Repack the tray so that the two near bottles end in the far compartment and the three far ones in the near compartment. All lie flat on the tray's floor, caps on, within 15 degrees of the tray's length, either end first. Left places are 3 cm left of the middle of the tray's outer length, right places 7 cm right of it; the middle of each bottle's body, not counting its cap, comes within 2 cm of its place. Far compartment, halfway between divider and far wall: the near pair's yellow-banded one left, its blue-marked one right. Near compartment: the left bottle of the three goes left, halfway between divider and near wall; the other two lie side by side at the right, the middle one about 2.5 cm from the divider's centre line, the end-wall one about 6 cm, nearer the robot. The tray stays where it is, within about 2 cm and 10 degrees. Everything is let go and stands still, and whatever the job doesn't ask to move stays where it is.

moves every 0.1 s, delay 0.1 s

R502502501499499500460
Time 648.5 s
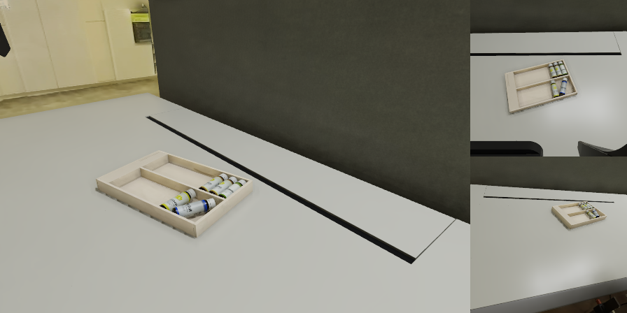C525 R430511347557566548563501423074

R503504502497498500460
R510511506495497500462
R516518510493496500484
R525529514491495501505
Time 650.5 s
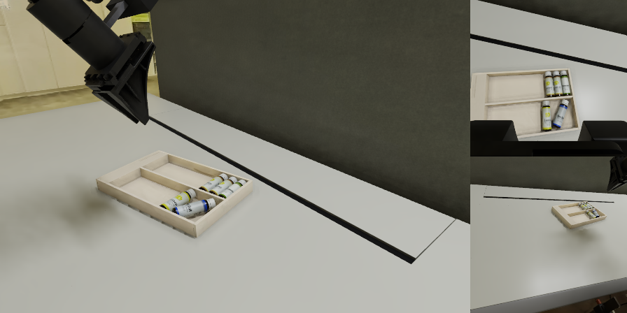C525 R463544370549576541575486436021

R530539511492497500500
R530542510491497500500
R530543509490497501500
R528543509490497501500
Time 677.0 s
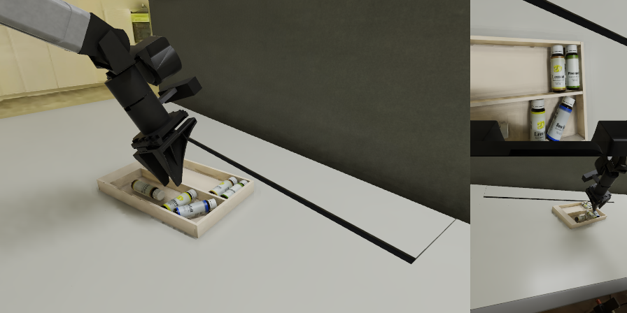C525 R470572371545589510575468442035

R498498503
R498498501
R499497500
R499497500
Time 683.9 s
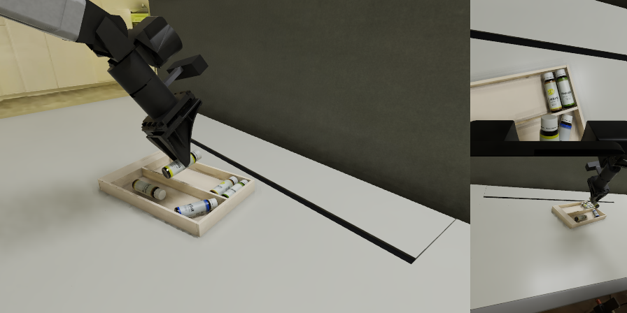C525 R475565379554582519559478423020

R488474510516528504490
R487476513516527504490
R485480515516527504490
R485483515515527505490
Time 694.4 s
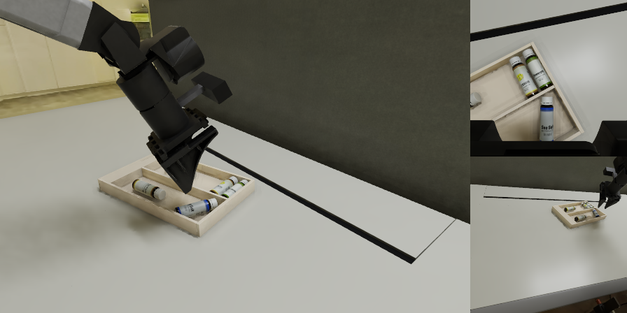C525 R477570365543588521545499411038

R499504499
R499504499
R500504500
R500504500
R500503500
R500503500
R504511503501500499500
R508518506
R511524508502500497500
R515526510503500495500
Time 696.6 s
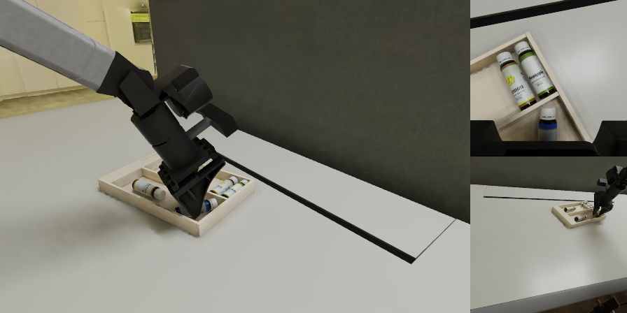C525 R480584367544587521545499411024

R503501502501500499485
R502501501500500499490
R501501501500500500490
R501501500500500500490
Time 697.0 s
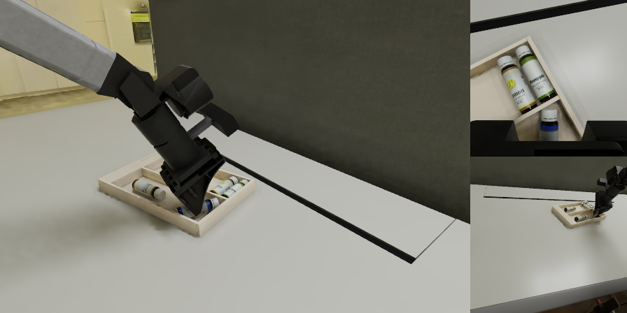C525 R480584368545587522545500411020

R501492501501500499490
R502483501
R500475500
R499467499
R499458499501500498490
R499450499502500497490
R500444500503500496490
R502438501504500494490
R504429499504502494490
R503425494503503495490
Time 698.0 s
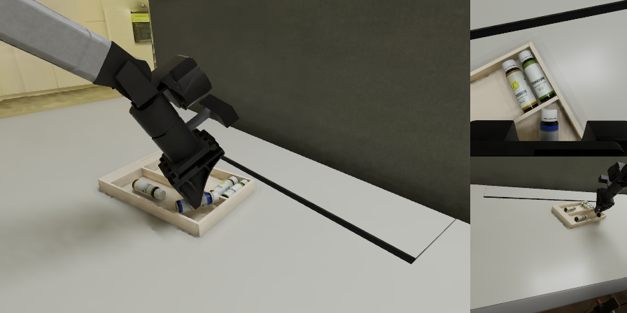C525 R481578368547585523545500411020

R507432485502506497490
R514438478502509497490
R521451469502511498490
R524463462502512499490
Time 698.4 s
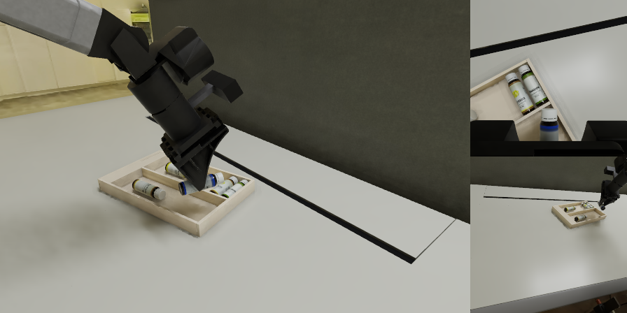C525 R485569365549584522541500409020

R520470467501510499490
R517484472501509501490
R512497479500507502490
R509507483499506504490
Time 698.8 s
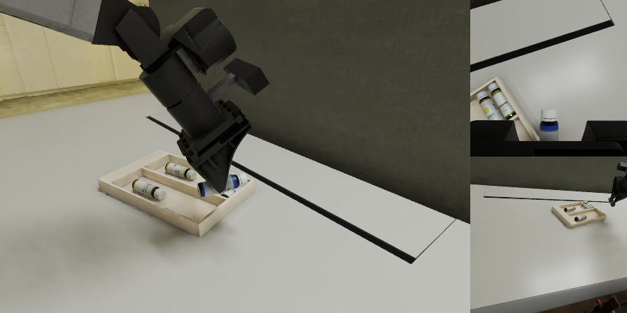C525 R495564354554582519532501405020

R504513486499506505490
R500513489499505505490
R499508490499505504490
R501502491500505503490
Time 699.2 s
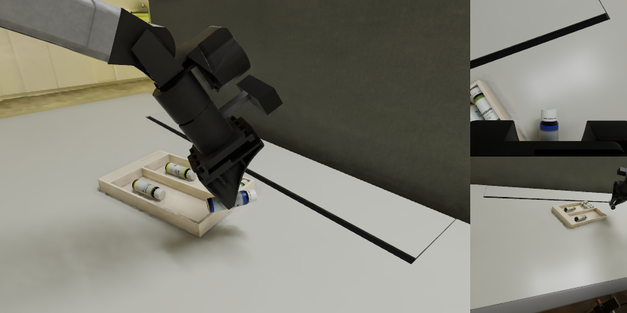C525 R496571351551584516530501405020

R502498493500505502490
R502498493500504502490
R501498494500504502490
R500499493499504502490
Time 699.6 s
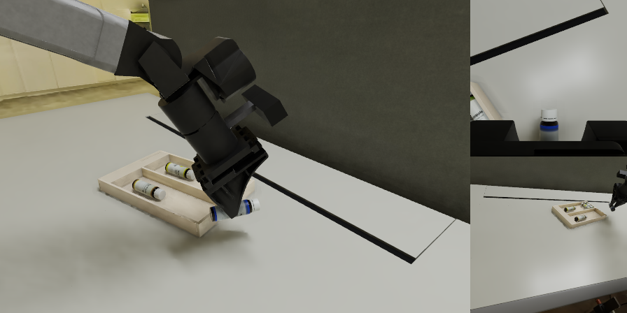C525 R498573350551585516528501404020

R499499494499504503490
R499497494500504502490
R498494495500504502490
R497492495500504502490
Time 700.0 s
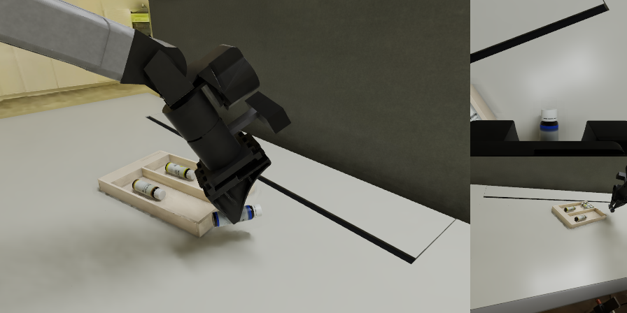C525 R498575350550585515528501404020

R497492495500504502490
R497492496500503502490
R497492496499503502490
R498492496499503501490
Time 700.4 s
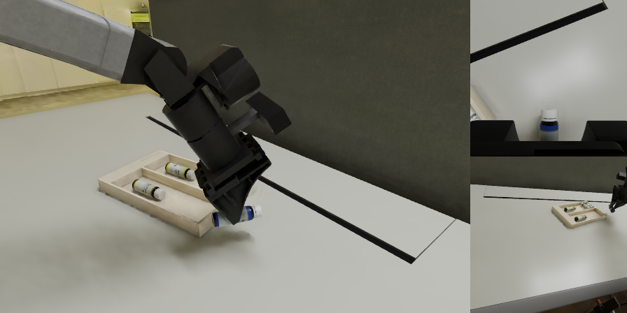C525 R498575350550586515527501404020

R498493497
R498496497
R499496498
R500496499
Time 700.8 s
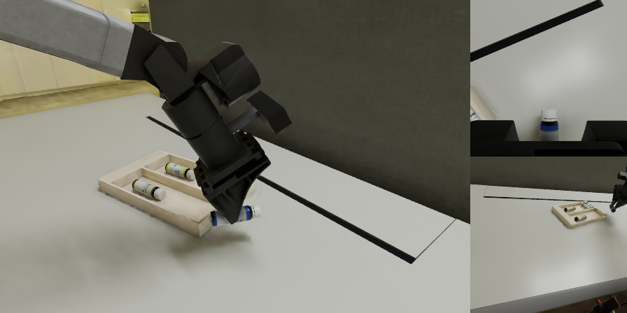C525 R497575349549586513525501403020

R501495500
R501495500
R501495501
R501495501
R501496501
R501496501
R501496501
R501496501
R501496501
R501496501
R501496501
R501496501
R501496501
R501496501
R501504501
R502511501500499500490
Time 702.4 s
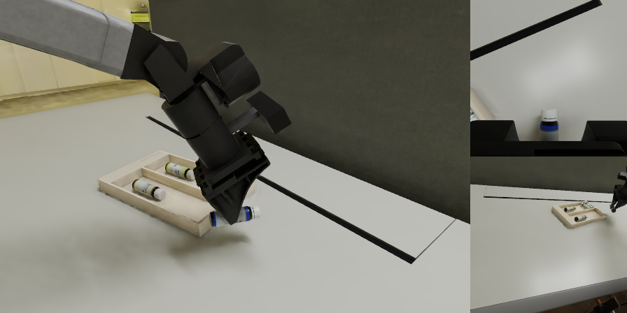C525 R497574349549586513524500403020

R502516501
R503521501
R503526501
R502531501
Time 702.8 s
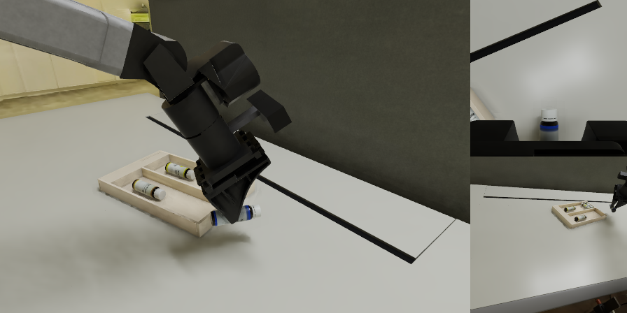C525 R498574349550585513524501403020

R501536500499500503490
R500540500499499503490
R499540500499499504490
R499539500499499504490
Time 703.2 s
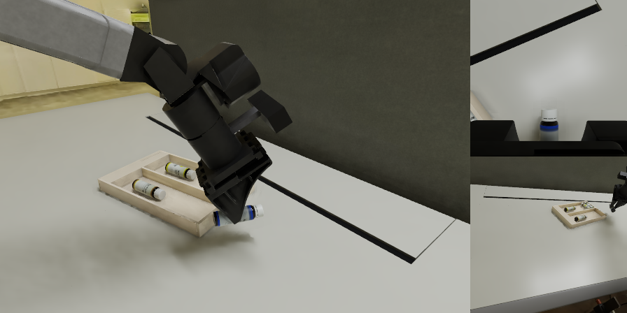C525 R499575349551585514524501403020

R498538499499499504518
R498536499499499504518
R499534500499499503515
R498535499499499504500
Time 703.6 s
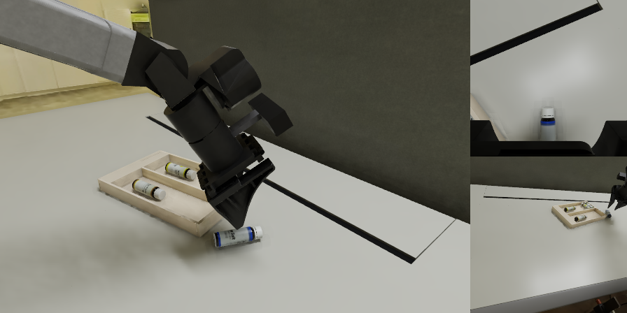C525 R499576350552584514524501403038

R496533499499499504500
R495527498499500504500
R498514499
R502495501500500499500
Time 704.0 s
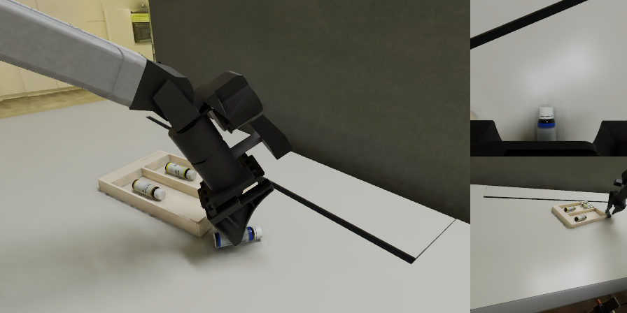C525 R498585349548587512524500403038

R505481503501500497500
R504472502501500497500
R504464502502500496500
R501459501501500497500
R498452500
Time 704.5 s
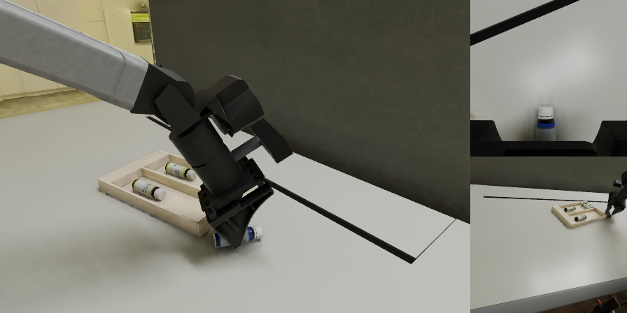C525 R498585349548587512524500403038

R497438502500495496484
R498425505500491494484
R497427512498485492494
R495435519497480492507
